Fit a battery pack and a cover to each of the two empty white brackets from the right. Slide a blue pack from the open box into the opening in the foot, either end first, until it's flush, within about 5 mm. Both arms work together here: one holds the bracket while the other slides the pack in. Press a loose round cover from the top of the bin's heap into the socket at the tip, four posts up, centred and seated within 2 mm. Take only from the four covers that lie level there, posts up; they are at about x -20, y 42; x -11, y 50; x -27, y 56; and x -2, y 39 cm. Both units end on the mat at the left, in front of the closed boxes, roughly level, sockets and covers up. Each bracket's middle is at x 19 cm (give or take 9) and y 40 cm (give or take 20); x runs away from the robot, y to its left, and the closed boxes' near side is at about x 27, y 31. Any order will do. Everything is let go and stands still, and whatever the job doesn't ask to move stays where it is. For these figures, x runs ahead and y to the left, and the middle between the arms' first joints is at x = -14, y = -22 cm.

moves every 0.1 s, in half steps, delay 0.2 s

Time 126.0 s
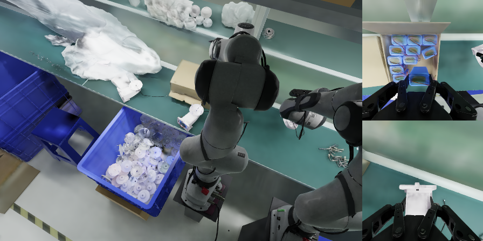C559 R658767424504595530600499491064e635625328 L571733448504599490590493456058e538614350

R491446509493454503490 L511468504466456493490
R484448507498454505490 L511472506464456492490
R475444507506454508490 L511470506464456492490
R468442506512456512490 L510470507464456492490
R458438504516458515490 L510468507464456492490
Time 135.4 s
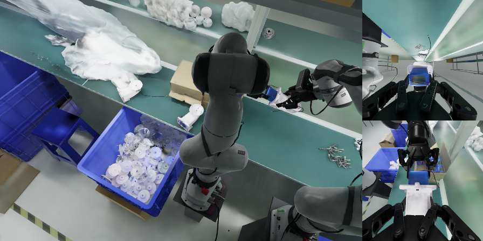C559 R624725418445579527544500590064e633614300 L613717423588525460541499591058e537619364

L517502490
L517502490
L517502490
L514502492
L508500494
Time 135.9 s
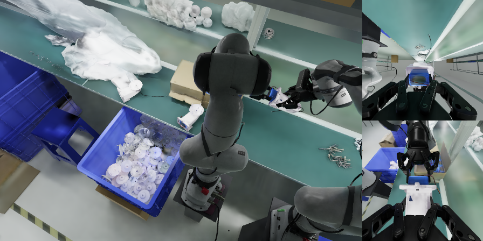C559 R624725418445579527544500590064e633614300 L617718421588525460541500591058e538619364

L503498497
hold
hold
hold
hold
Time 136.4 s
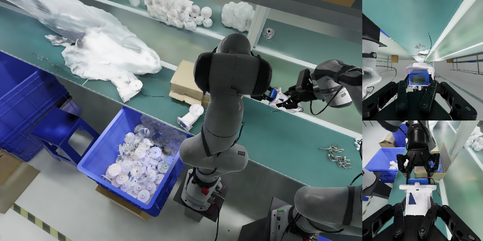C559 R624725418445579527544500590064e633614300 L618718421588525460541499591058e538619364

hold
hold
hold
L501500497498500501514
L499500498498500501512
